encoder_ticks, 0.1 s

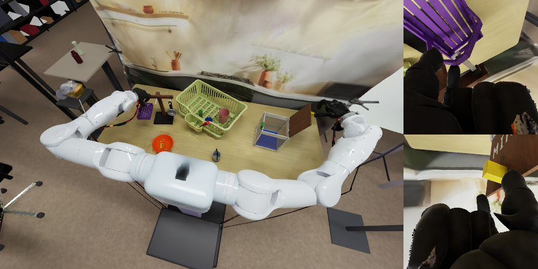R joints -49 -26 80 -52 -19 -38 32, 550 -567 366, 30 69 -66, -95 30 -12, 33, tips 10 -117 209, 8 -169 192, -4 -126 111, 10 -126 101, 20 -115 89. L joints 75 -4 -62 -103 30 6 -21, 479 443 237, 5 -25 -97, 98 22 -1, 19, tips 14 142 194, 18 165 185, -1 135 104, 16 126 89, 28 121 85. Camera -138 -92 1042, 50 12 -86, 24 -97 0
1489,1750,2959,1452,1829,1617,2408,33,10,-117,209,8,-169,192,-4,-126,111,10,-126,101,20,-115,89,2907,2004,1344,875,2384,2119,1803,19,14,142,194,18,165,185,-1,135,104,16,126,89,28,121,85

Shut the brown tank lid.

1488,1751,2959,1451,1828,1617,2407,31,10,-117,209,8,-169,192,-4,-126,111,10,-126,101,20,-115,89,2907,2004,1344,875,2384,2119,1803,23,14,142,194,18,165,185,-1,135,104,16,126,89,28,121,85
